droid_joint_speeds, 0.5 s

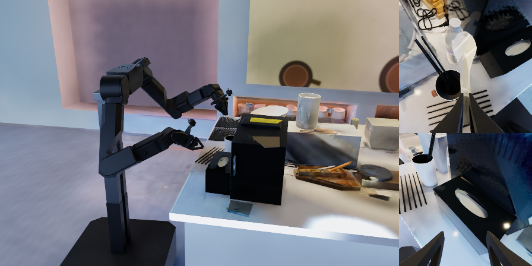R joints -1 23 4 -117 -33 23 56, 395 -161 233, 70 52 -50, 63 -78 7, 52. L joints 34 -29 -14 95 54 -14 -82, 511 208 289, 47 -46 -75, -60 -79 11, 7. Camera 579 -1764 887, -10 93 -34, 99 11 0

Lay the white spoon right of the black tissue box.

[-0.20, 0.14, 0.19, 0.11, -0.27, 0.24, 0.12, 0.48, 0.01, -0.15, -0.33, 0.01, 0.27, -0.24, 0.14, 0.99]
